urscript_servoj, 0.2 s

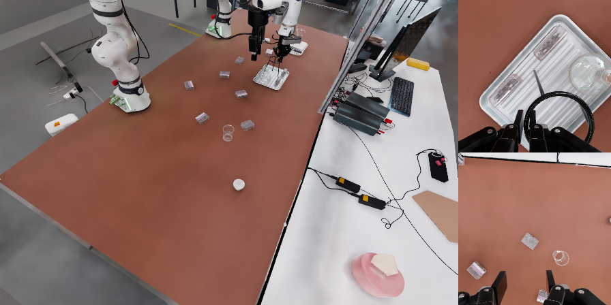R joints 12 7 4 -90 -3 105 11, 609 -361 423, 13 0 -99, 10 -100 2, 52. L joints -10 32 -20 -101 13 136 13, 602 214 121, 6 -7 -100, -74 -67 0, 12. Camera 860 -1152 860, -22 55 -81, 89 46 7
servoj([0.2015, 0.1248, 0.0782, -1.5762, -0.0468, 1.8305, 0.1891]) # right
rq_move(108) # right
servoj([-0.1788, 0.5509, -0.3439, -1.7702, 0.2190, 2.3707, 0.2215]) # left
rq_move(222) # left

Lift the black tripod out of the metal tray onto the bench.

servoj([0.2684, 0.1640, 0.1342, -1.6234, -0.1007, 1.9121, 0.1671]) # right
rq_move(106) # right
servoj([-0.1748, 0.5348, -0.3484, -1.7748, 0.2135, 2.3609, 0.2245]) # left
rq_move(255) # left
